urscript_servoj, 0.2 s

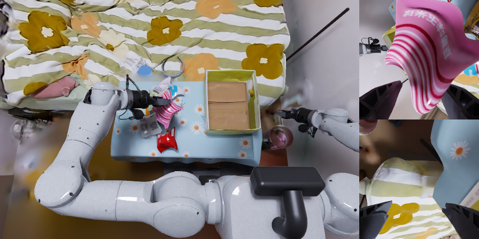R joints -36 -10 -9 -96 -85 -17 -5, 379 -341 53, 43 32 -85, -15 95 28, 79. L joints 137 3 -115 -95 90 -41 49, 364 266 251, 19 -78 -59, 40 61 -68, 48. Camera 80 203 1061, 24 0 -97, 1 -100 0
servoj([-0.6259, -0.1734, -0.1650, -1.6671, -1.4769, -0.2933, -0.0870]) # right
rq_move(1) # right
servoj([2.3985, 0.0585, -2.0040, -1.6581, 1.5701, -0.7238, 0.8468]) # left
rq_move(100) # left

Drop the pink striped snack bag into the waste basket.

servoj([-0.6100, -0.1733, -0.1570, -1.6521, -1.5148, -0.3068, -0.1760]) # right
servoj([2.3964, 0.0562, -2.0057, -1.6597, 1.5693, -0.7265, 0.8497]) # left
rq_move(115) # left
